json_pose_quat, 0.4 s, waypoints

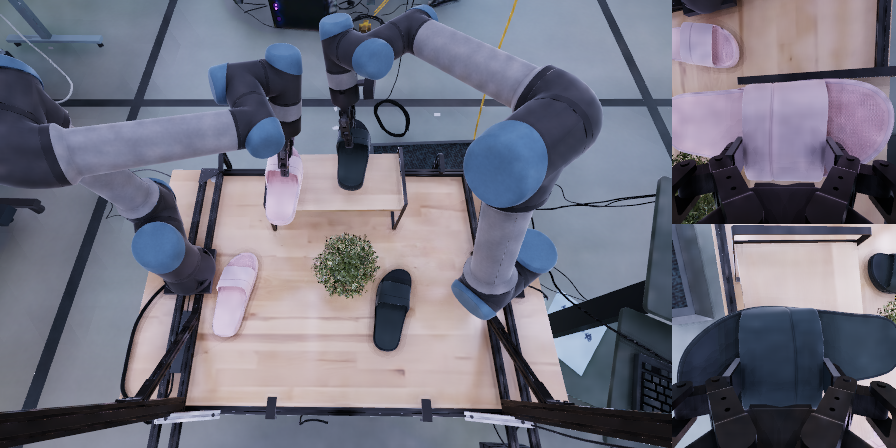R 336 -18 255, -29 -14 -95, -95 12 27, 64. L 238 156 256, -27 10 -96, 96 -3 -27, 66. Camera -299 4 1038, 42 2 -91, 1 -100 -1
{"right": {"position": [0.336, -0.018, 0.255], "rotation": [0.156, 0.662, -0.732, -0.046], "gripper": 0.064}, "left": {"position": [0.238, 0.156, 0.256], "rotation": [0.129, -0.714, -0.685, 0.063], "gripper": 0.066}}

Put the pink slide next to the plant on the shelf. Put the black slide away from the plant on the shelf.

{"right": {"position": [0.337, -0.018, 0.209], "rotation": [0.162, 0.660, -0.732, -0.039], "gripper": 0.025}, "left": {"position": [0.239, 0.153, 0.211], "rotation": [0.123, -0.718, -0.681, 0.068], "gripper": 0.026}}
